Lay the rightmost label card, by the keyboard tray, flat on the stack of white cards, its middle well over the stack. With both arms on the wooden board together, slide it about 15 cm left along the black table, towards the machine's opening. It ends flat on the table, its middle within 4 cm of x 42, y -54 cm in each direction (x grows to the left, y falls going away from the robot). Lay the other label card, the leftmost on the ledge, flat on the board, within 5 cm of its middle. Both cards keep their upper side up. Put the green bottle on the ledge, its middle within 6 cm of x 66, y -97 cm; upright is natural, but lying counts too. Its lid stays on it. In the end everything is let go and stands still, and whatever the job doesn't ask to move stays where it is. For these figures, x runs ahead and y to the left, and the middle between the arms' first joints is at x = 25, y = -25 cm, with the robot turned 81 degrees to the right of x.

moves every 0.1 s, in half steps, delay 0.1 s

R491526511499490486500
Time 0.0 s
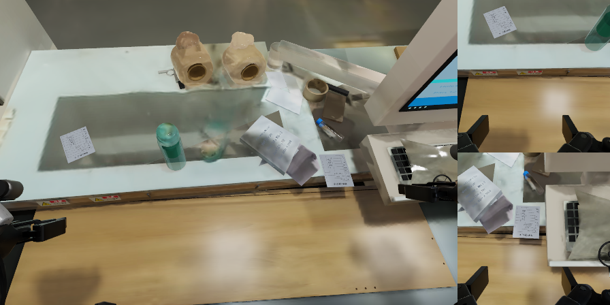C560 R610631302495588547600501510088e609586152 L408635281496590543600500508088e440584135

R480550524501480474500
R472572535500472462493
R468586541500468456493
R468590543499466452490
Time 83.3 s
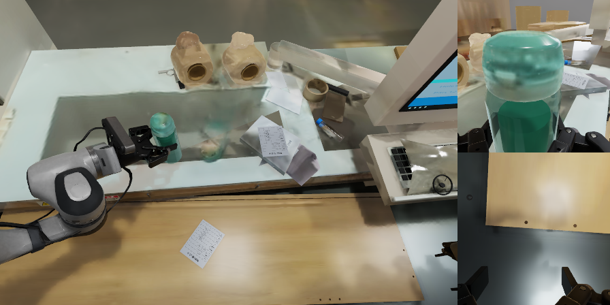C560 R669708264490599499490500600088e612557214 L461662354576532557560500420068e359614224

L441502587502496498490
L441502595
L444504597502498498490
L448504597502498500490
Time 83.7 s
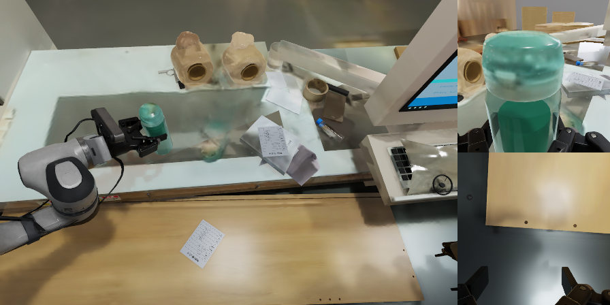C560 R669708264490599499490500600088e612557214 L453662362574531559562499422068e359615225

L448504599
L448502597502498500490
L446502599
L444502599502498500490
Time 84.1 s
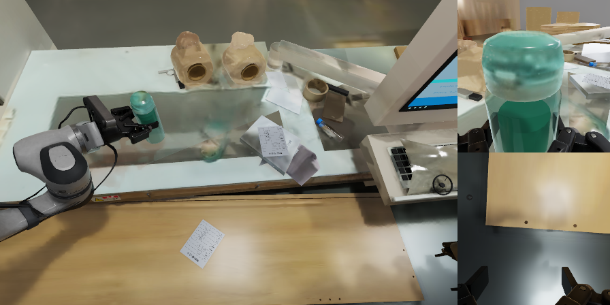C560 R669708264490599499490500600088e612557214 L443662375573531561564498424068e360618230

L442502599502498500490
L460502577
L465508569
L472514564504500502490
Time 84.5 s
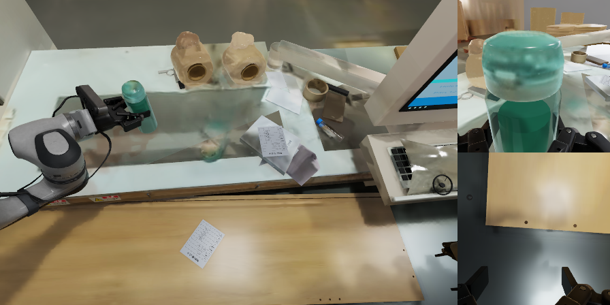C560 R669708264490599499490500600088e612557214 L436663386572531562566498425068e362620235

L472516560
L479520548
L486524539506502505490
L491526527506502505490
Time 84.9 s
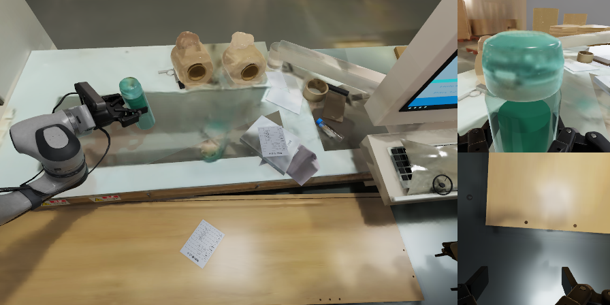C560 R669708264490599499490500600088e612557214 L432665391571531563567497426068e364622238

L496524522506504505490
L496520520505504507490
L496516518505504507490
L496516518505504507490
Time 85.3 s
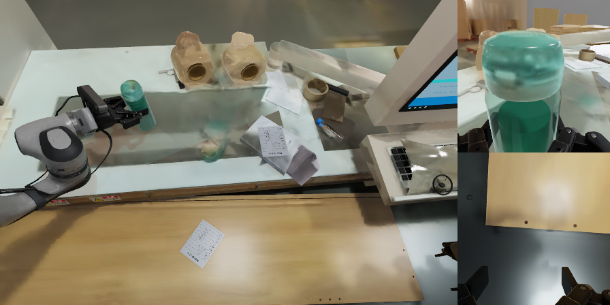C560 R669708264490599499490500600088e612557214 L432669392571530563567496426068e364625240

L498516518505504507490
L498512518505504507490
L498508516505504507490
L498508516505504507490
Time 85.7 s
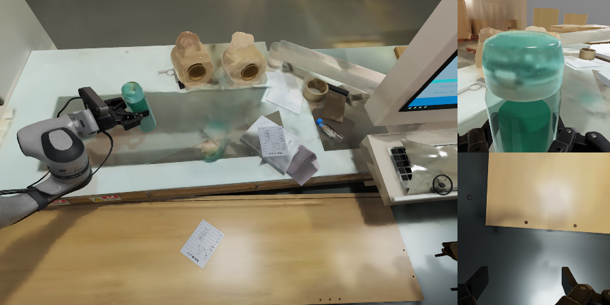C560 R669708264490599499490500600088e612557214 L432671392571530563567496426068e364627240

L496508516505504507490
L496508516505502507490
L496508516505502507490
L497506514503502506490
L497506512
L497506506
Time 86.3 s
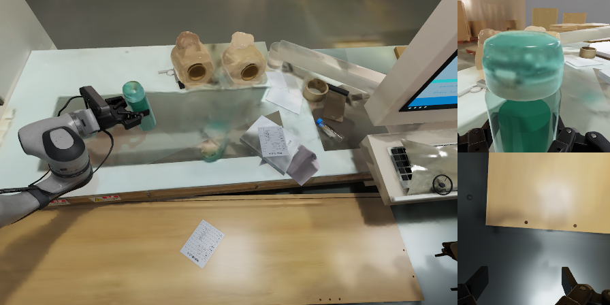C560 R669708264490599499490500600088e612557214 L432672394571530563567499425068e364627241

L498506502
L498506498
L500506498
L498506498
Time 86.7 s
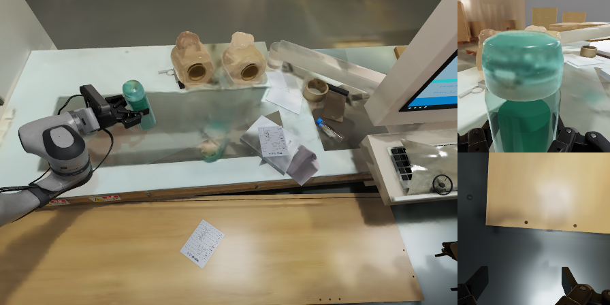C560 R669708264490599499490500600088e612557214 L431672395571530563566500425067e365627242

L498504496500500500521
L498504496500500500521
L497504494500500500521
L497500494500500500514
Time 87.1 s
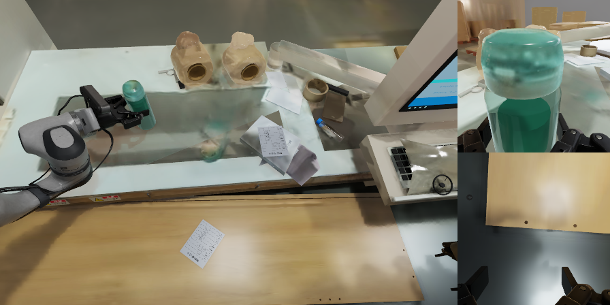C560 R669708264490599499490500600088e612557214 L431672395571531563566500425074e365628242

L480482480500500498505
L465466464
L451456449
L444446436
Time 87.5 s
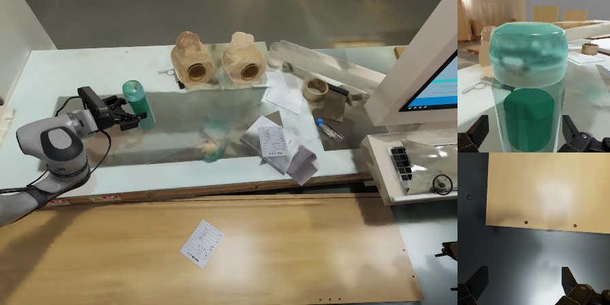C560 R669708264490599499490500600088e612557214 L428673394571531564567500426088e364627240

L451444429
L461448430
L474456435
L493466449
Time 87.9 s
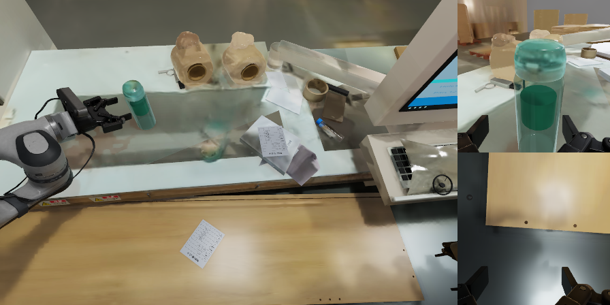C560 R669708264490599499490500600088e612557214 L418667388571529564567500426088e360626232

L498472456
L502474460
L502474460
L500474462
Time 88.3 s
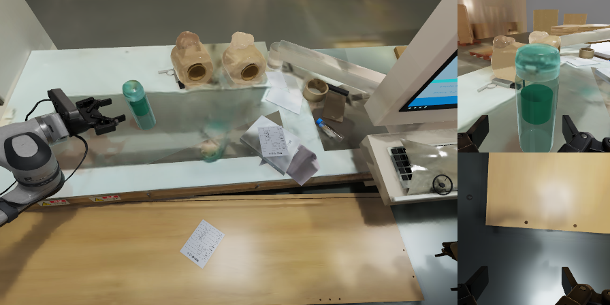C560 R669708264490599499490500600088e612557214 L415665385571529564567501426088e358624228

L498474462
L498474462
L500474462
L502476464
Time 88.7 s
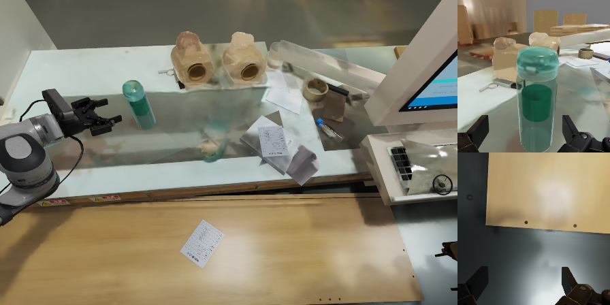C560 R669708264490599499490500600088e612557214 L413664383571529564567501426088e357623226

L507480467
L511484471
L513484473
L514484475
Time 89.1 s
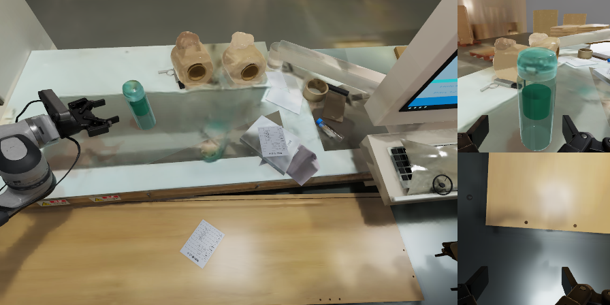C560 R669708264490599499490500600088e612557214 L412663382571529564567501426088e357623224

L512484475
L510486477
L506492482
L503496490
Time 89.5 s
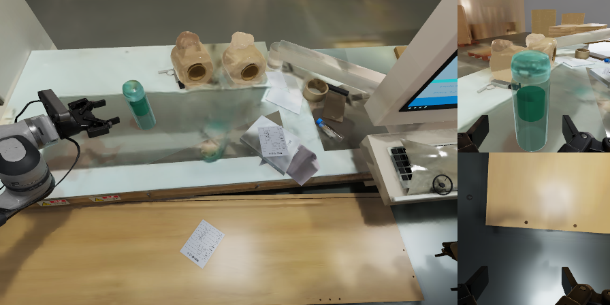C560 R669708264490599499490500600088e612557214 L413661379571530563566501425088e356621223

hold
hold
L501500506
L499500506
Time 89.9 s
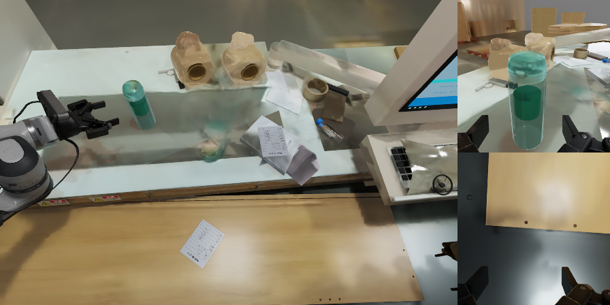C560 R669708264490599499490500600088e612557214 L413661378571531563566500425088e356619222

L499500506
L499500506
L499500506
L499500506
L499500506
L499500506
L499500506
L497500506
L497500506
L498502504
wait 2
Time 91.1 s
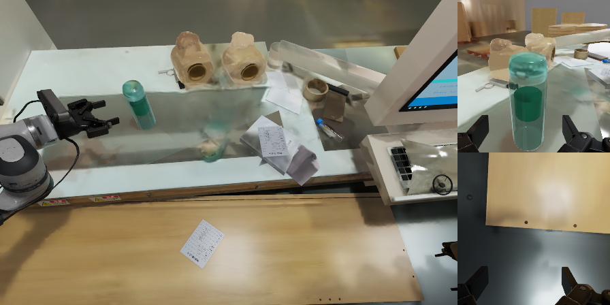C560 R669708264490599499490500600088e612557214 L413661378571531563566500425088e357620222

hold
hold
hold
hold
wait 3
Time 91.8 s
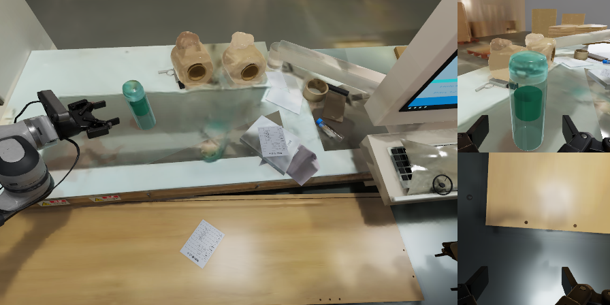C560 R669708264490599499490500600088e612557214 L413661378572530563566499425088e356620222

hold
hold
hold
hold
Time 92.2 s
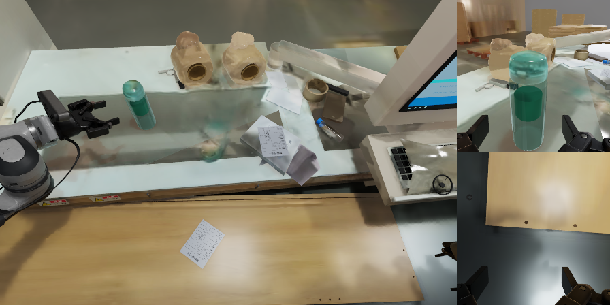C560 R669708264490599499490500600088e612557214 L414661378572530563566499425088e356620222

done
